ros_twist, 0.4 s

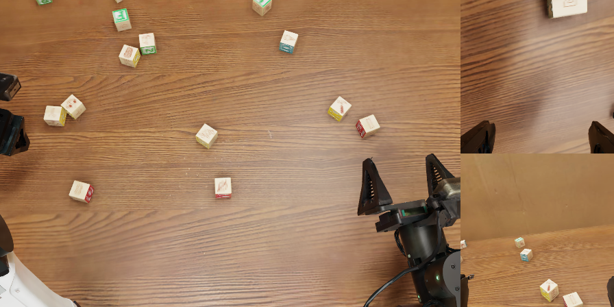R 244 -226 205, 99 14 1, 14 -97 -20, 98. L 345 408 96, 6 -12 -99, -26 -96 10, 61. Camera 28 30 890, 33 -1 -94, -3 -100 0

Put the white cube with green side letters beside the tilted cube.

right_twist: {linear: {x: 0.000, y: 0.000, z: 0.000}, angular: {x: 0.00, y: 0.00, z: 0.00}}
right_gripper: {position: 0.098}
left_twist: {linear: {x: 0.024, y: 0.136, z: 0.001}, angular: {x: 0.08, y: 0.09, z: 0.46}}
left_gripper: {position: 0.062}
